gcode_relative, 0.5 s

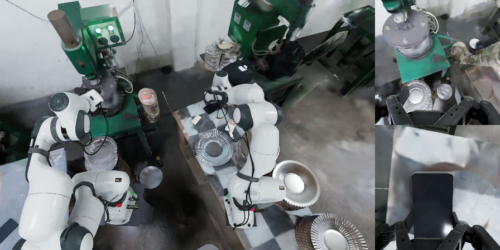R 669 -229 7, 0 0 -100, -79 -61 0, 74. L 350 411 382, 46 1 -89, -1 -100 -2, 90. Camera -193 -41 1245, 49 1 -87, 3 -100 1

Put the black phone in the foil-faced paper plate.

T1 G91 G1 X-40.0 Y2.7 Z67.2 A-0.2 B-0.1 C9.5 S33.9
